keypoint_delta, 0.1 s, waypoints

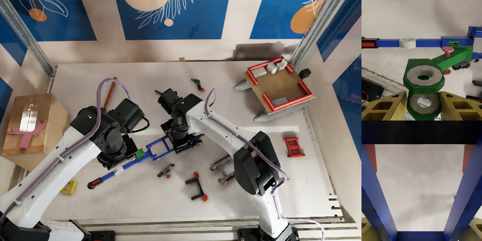R -27 827 360, -24 97 -4, 49 8 -87, 64. L -173 693 249, -4 100 8, 86 0 50, 29. Camera 905, 0 88 48, 100 0 0

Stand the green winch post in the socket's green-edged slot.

R499499499521503468481498539 L495508506483500482533501511
